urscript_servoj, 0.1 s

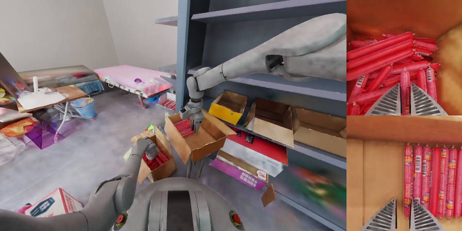R joints 63 -17 -134 -82 37 -23 59, 568 -122 485, 6 -10 -99, 91 42 2, 25. L joints 30 -7 -8 -58 -48 39 44, 584 182 158, 36 1 -93, 65 -72 24, 15. Base. Camera 38 24 987, 81 0 -58, 0 -100 0
servoj([1.0968, -0.2937, -2.3334, -1.4247, 0.6445, -0.4073, 1.0361]) # right
rq_move(201) # right
servoj([0.5287, -0.1283, -0.1392, -1.0166, -0.8332, 0.6744, 0.7700]) # left
rq_move(222) # left
set_base([0.000, 0.000, 0.0000])

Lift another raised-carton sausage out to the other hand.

servoj([1.0970, -0.2947, -2.3337, -1.4259, 0.6470, -0.4073, 1.0338]) # right
rq_move(203) # right
servoj([0.5287, -0.1283, -0.1392, -1.0200, -0.8332, 0.6744, 0.7700]) # left
rq_move(194) # left
set_base([0.000, 0.000, -0.0002])
